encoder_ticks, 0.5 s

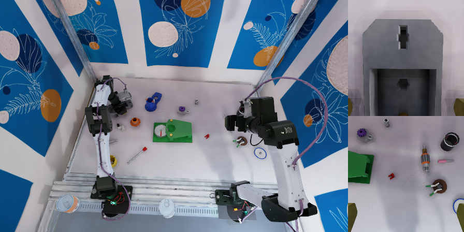R joints 14 66 96 -81 5 6, 245 -265 347, 63 7 -77, 11 -99 0, 93. L joints 11 148 134 -70 15 67, 521 364 25, 14 -22 -97, -84 -54 0, 93. Camera -165 18 991, 55 0 -84, 4 -100 3
2207,2794,3140,1129,2105,2119,93,2170,3729,3577,1249,2217,2808,93

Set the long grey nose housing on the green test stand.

2207,2794,3140,1129,2105,2119,93,2170,3724,3568,1254,2217,2808,44
